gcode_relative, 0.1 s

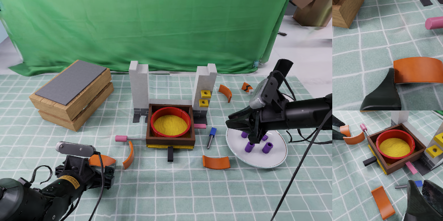R 341 -150 134, 39 67 -63, 86 -51 -1, 15. L 275 200 12, 74 -16 -65, -19 -98 1, 75. Camera 12 29 517, 69 -2 -73, 1 -100 3

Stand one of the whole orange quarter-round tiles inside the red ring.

T2 G91 G1 X-0.3 Y-1.8 Z11.1 A-1.2 B-0.2 C0.4 S33.7
